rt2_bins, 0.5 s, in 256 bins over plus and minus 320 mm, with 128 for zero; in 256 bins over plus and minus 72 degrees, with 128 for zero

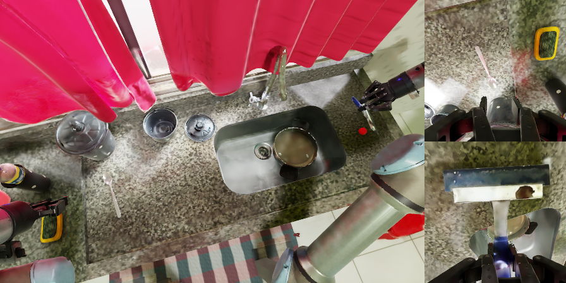R 595 -701 121, 3 59 -81, -95 26 16, 25. L 481 389 251, 37 -14 -92, 19 98 -7, 42. Camera 289 -16 919, 36 -9 -93, -25 -97 0

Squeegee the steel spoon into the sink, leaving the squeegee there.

0 112 111 132 142 118 142 255 128 128 128 128 128 128 132
